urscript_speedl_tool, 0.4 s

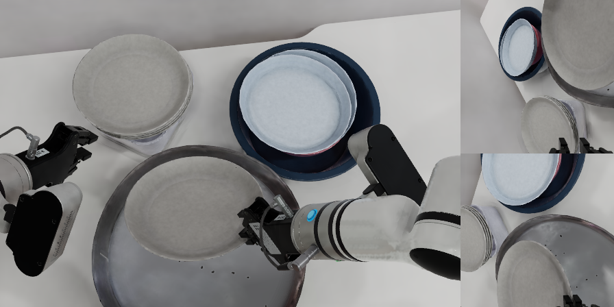R 25 711 138, -45 88 14, 58 41 -71, 4. L -189 700 253, 34 76 55, -40 65 -64, 19. Camera 939, 0 95 33, 100 0 0

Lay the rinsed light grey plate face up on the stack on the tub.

speedl(in_tool([0.040, -0.033, 0.005, 0.25, 0.18, -0.14]), a=5) # right
rq_move(255) # right
speedl(in_tool([0.098, 0.018, -0.041, 0.05, 0.00, -0.01]), a=5) # left
rq_move(175) # left
